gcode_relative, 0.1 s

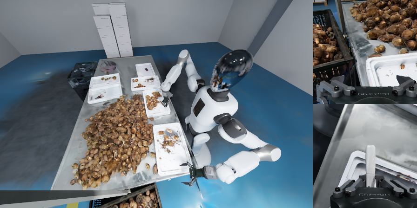R 223 -348 102, -3 10 -99, 94 35 1, 18. L 305 331 142, 79 -22 -57, -26 -96 2, 102. Camera 501 427 1052, -14 -66 -74, -98 21 0

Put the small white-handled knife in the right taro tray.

T1 G91 G1 X0.8 Y-16.3 Z-3.6 A0.1 B0.1 C-4.7 S0.0
T2 G91 G1 X0.0 Y0.0 Z0.0 A0.0 B0.0 C0.0 S101.8
